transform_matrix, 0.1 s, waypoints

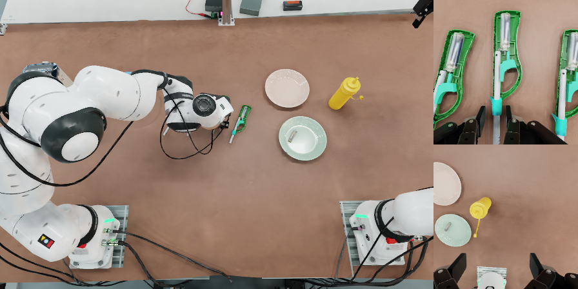R 518 -570 440, -19 -1 -98, 6 -100 -1, 88. L 401 69 17, 23 -5 -97, -22 -98 0, 32. Camera -40 44 1050, 33 1 -95, -2 -100 -2
right matrix: 0.979 0.064 -0.194 0.518 0.064 -0.998 -0.006 -0.570 -0.194 -0.006 -0.981 0.440; gripper: 0.088
left matrix: 0.947 -0.221 0.232 0.401 -0.215 -0.975 -0.052 0.069 0.238 -0.001 -0.971 0.017; gripper: 0.032

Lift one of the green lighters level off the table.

left matrix: 0.947 -0.220 0.233 0.401 -0.214 -0.976 -0.052 0.070 0.239 0.000 -0.971 0.018; gripper: 0.012
